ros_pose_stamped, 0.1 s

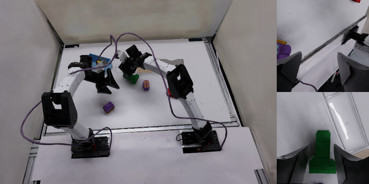R 445 88 66, 31 59 -74, 89 -46 1, 47. L 268 162 157, 9 -70 -70, -1 -71 71, 72. Camera -191 27 936, 48 -1 -88, -5 -100 -2
right_pose: {position: {x: 0.4445, y: 0.0880, z: 0.0661}, orientation: {x: -0.795, y: -0.489, z: -0.310, w: 0.182}}
right_gripper: {position: 0.0467}
left_pose: {position: {x: 0.2683, y: 0.1620, z: 0.1566}, orientation: {x: 0.923, y: 0.013, z: 0.046, w: 0.382}}
left_gripper: {position: 0.0720}

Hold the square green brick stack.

right_pose: {position: {x: 0.4464, y: 0.0890, z: 0.0701}, orientation: {x: -0.794, y: -0.488, z: -0.314, w: 0.183}}
right_gripper: {position: 0.0461}
left_pose: {position: {x: 0.2818, y: 0.1528, z: 0.1720}, orientation: {x: 0.893, y: 0.066, z: 0.038, w: 0.443}}
left_gripper: {position: 0.0724}
